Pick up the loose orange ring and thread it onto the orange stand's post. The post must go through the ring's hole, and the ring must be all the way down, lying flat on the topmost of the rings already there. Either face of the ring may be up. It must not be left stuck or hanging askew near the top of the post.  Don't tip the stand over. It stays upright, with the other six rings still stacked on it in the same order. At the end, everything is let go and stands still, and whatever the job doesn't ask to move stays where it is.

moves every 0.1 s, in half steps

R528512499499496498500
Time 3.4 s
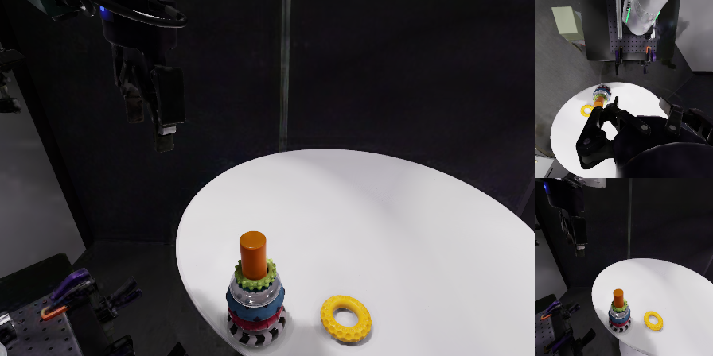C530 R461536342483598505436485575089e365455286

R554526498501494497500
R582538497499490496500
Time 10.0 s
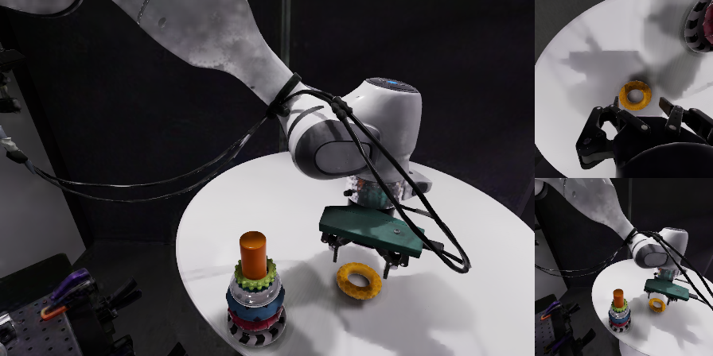C530 R544608352502600502411501545088e442483334

R519504536495506503500
R514502529496506505500
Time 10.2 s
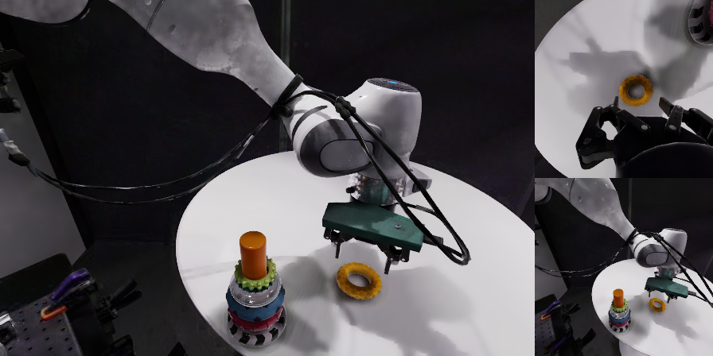C530 R546609354502600501411501545088e443485335

R513500527496506505500
R512500526495506503500
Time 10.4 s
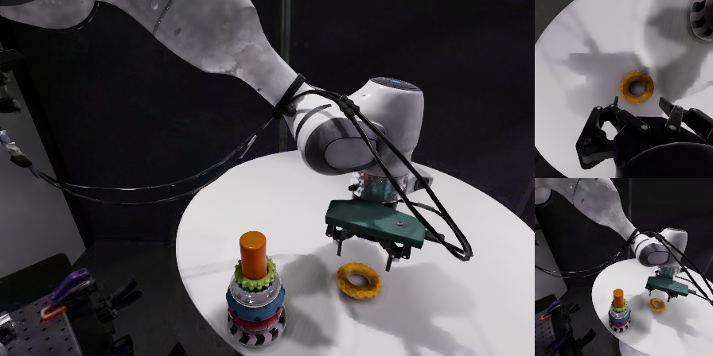C530 R547609356501600502411500546088e443487336

R510500522495506503500
R508500519495506503500
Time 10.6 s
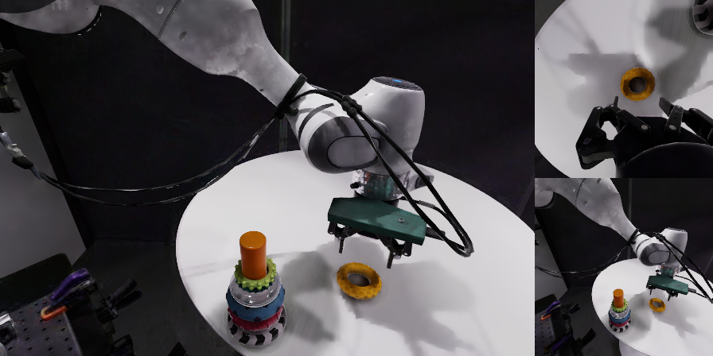C530 R548609358501600502411500546088e444488336

R505500518495506503500
R504500517495506503500
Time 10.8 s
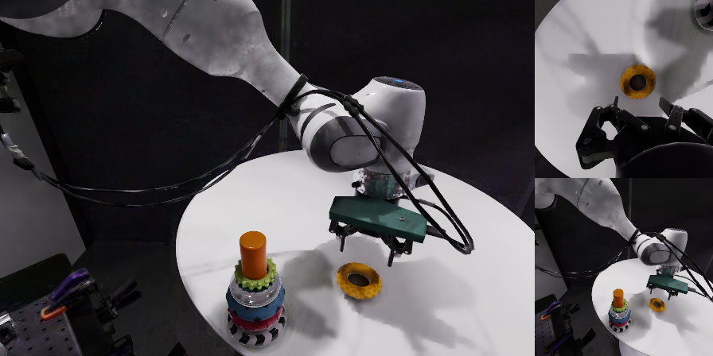C530 R549609359501600502411500546088e444489337

R503500515495506503500
R499498510495504503500
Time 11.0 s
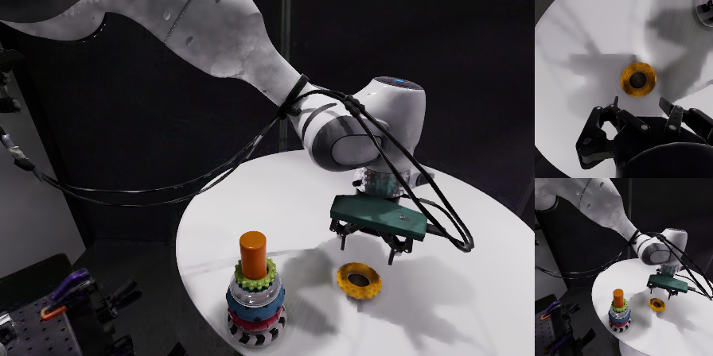C530 R550610360501600502411500546088e445490337

R497498507495504503500
R495498503495506503500
